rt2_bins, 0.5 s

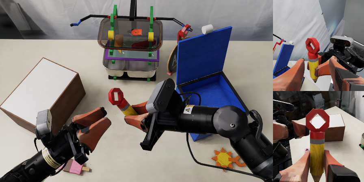R 215 -12 333, 28 85 -46, 90 -39 -18, 24. L 198 57 353, 52 -79 33, -78 -28 56, 44. Camera -20 -20 849, 50 0 -86, 1 -100 0

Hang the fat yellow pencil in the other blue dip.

0 127 130 129 129 127 129 229 128 128 128 128 128 128 148
